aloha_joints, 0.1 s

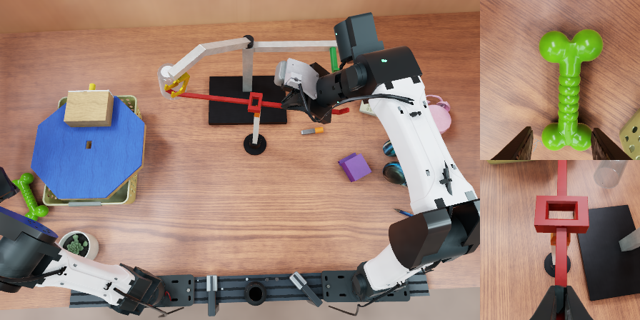R joints 13 103 101 -69 -39 -61, 363 -67 257, 14 66 -74, 98 -17 2, 7. L joints 58 115 92 -59 5 26, 230 596 93, 14 8 -99, 52 -85 1, 39. Camera 33 31 895, 32 0 -95, -2 -100 -1
[1.006, 2.010, 1.601, -1.023, 0.081, 0.462, 0.42, 0.218, 1.791, 1.768, -1.200, -0.680, -1.073, 0.08]

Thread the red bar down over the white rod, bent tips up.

[1.006, 2.010, 1.601, -1.023, 0.081, 0.462, 0.43, 0.212, 1.794, 1.748, -1.197, -0.674, -1.060, 0.00]
